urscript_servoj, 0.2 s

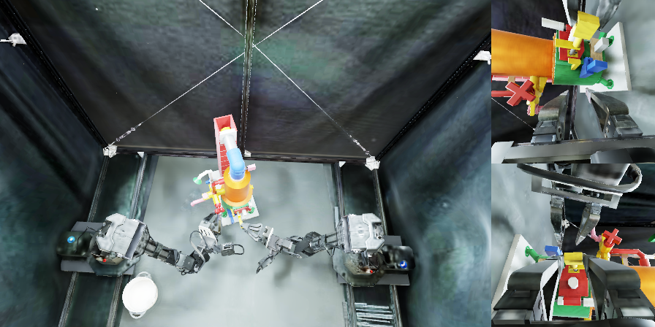R joints -1 18 53 -159 69 84, 80 -20 121, 34 94 -7, 2 6 100, 21. L joints -13 23 36 92 75 -73, 131 78 104, 91 -36 -20, -26 -15 -95, 32. Camera -207 7 1226, 44 -2 -90, 4 -100 4
servoj([-0.0168, 0.3119, 0.9298, -2.7728, 1.2121, 1.4642]) # right
rq_move(168) # right
servoj([-0.2208, 0.4051, 0.6206, 1.6010, 1.3124, -1.2676]) # left
rq_move(122) # left

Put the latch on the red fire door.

servoj([-0.0384, 0.3046, 0.9186, -2.7937, 1.2055, 1.4714]) # right
rq_move(196) # right
